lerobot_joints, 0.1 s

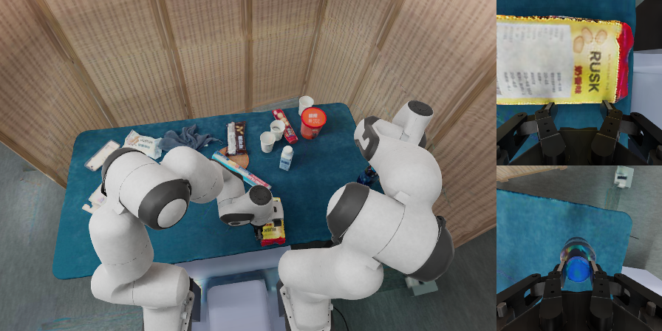R joints -10 -9 -27 -137 -6 128 -3, 379 -535 235, 0 0 -100, -97 -26 1, 32. L joints -8 17 -40 -151 39 161 -41, 241 -88 26, 2 0 -100, -100 -5 -2, 60. Camera -142 -26 1190, 50 -3 -87, -5 -100 1
{"right_j1.pos": -9.9, "right_j2.pos": -9.4, "right_j3.pos": -26.6, "right_j4.pos": -137.0, "right_j5.pos": -5.6, "right_j6.pos": 128.2, "right_j7.pos": -2.7, "right_grip.pos": 37, "left_j1.pos": -7.5, "left_j2.pos": 17.3, "left_j3.pos": -39.6, "left_j4.pos": -150.9, "left_j5.pos": 39.0, "left_j6.pos": 161.4, "left_j7.pos": -41.0, "left_grip.pos": 71}

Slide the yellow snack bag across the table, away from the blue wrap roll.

{"right_j1.pos": -9.9, "right_j2.pos": -9.4, "right_j3.pos": -26.6, "right_j4.pos": -137.0, "right_j5.pos": -5.6, "right_j6.pos": 128.2, "right_j7.pos": -2.7, "right_grip.pos": 0, "left_j1.pos": -14.0, "left_j2.pos": 20.9, "left_j3.pos": -37.9, "left_j4.pos": -145.4, "left_j5.pos": 36.7, "left_j6.pos": 158.4, "left_j7.pos": -52.0, "left_grip.pos": 71}
